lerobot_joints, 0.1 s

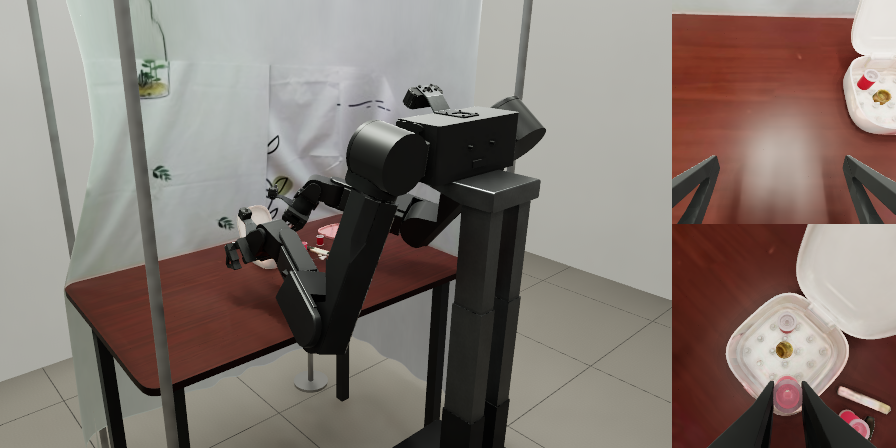R joints -39 -5 30 -69 -19 14 72, 547 64 86, 38 39 -84, 70 -71 -1, 20. L joints 7 -18 -10 106 15 14 -60, 465 245 85, 76 0 -64, 0 -100 0, 97. Camera -768 982 699, 72 -61 -34, -65 -76 0
{"right_j1.pos": -38.7, "right_j2.pos": -4.8, "right_j3.pos": 29.9, "right_j4.pos": -68.7, "right_j5.pos": -19.2, "right_j6.pos": 13.6, "right_j7.pos": 72.0, "right_grip.pos": 20, "left_j1.pos": 7.2, "left_j2.pos": -17.7, "left_j3.pos": -10.2, "left_j4.pos": 106.2, "left_j5.pos": 14.8, "left_j6.pos": 14.2, "left_j7.pos": -60.1, "left_grip.pos": 97}

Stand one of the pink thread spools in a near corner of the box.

{"right_j1.pos": -43.1, "right_j2.pos": -7.5, "right_j3.pos": 33.6, "right_j4.pos": -58.8, "right_j5.pos": -20.6, "right_j6.pos": 19.8, "right_j7.pos": 67.9, "right_grip.pos": 9, "left_j1.pos": 7.2, "left_j2.pos": -17.7, "left_j3.pos": -10.2, "left_j4.pos": 106.2, "left_j5.pos": 14.8, "left_j6.pos": 14.2, "left_j7.pos": -60.1, "left_grip.pos": 100}
